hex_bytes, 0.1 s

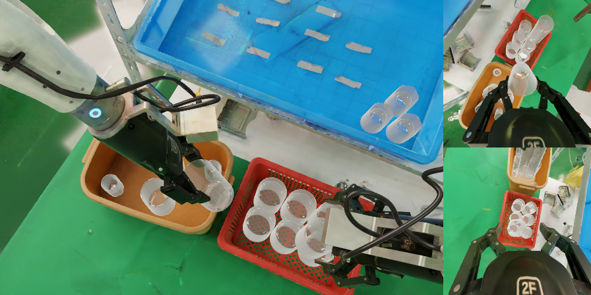R 168 626 108, -39 88 26, 21 -19 96, 94. L -34 636 197, 46 88 -11, 11 -18 -98, 66. Camera 886, 0 92 38, 100 0 0

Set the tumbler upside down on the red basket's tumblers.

8387F97DD7B58B27DE01583284E7ED78D8D07DEBE1
